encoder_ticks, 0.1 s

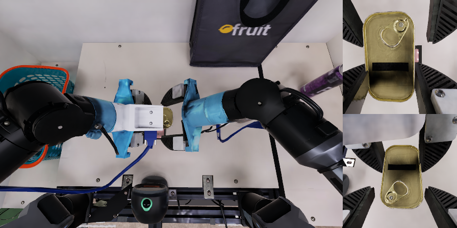R joints 27 85 -62 40 55 97, 241 -7 323, 7 63 -77, 100 1 9, 82. L joints -41 82 -69 -9 60 58, 243 45 329, 20 -35 -91, -97 3 -23, 55. Camera 141 -25 731, 28 1 -96, 1 -100 -1
2355,3009,1341,2508,2675,3150,82,1585,2981,1262,1944,2731,2704,55

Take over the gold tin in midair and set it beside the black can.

2362,3014,1342,2511,2660,3151,82,1585,2981,1262,1944,2731,2704,14
